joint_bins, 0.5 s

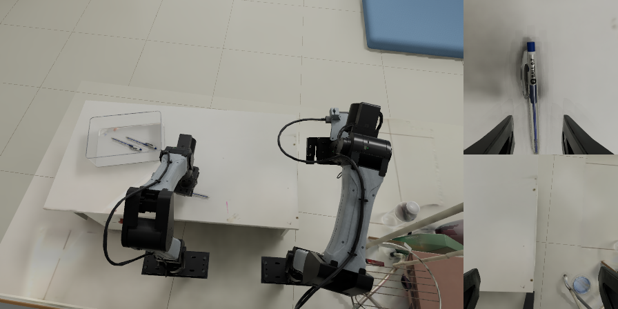R joints -12 77 98 -83 -6 -12, 278 -229 577, 48 1 -88, 4 -100 1, 98. L joints -3 89 51 -52 0 -81, 246 180 309, 1 1 -100, 98 -19 0, 41. Camera -104 16 1258, 46 2 -89, 6 -100 1

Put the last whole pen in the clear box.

128 128 128 128 128 128 255 122 128 121 135 128 122 107
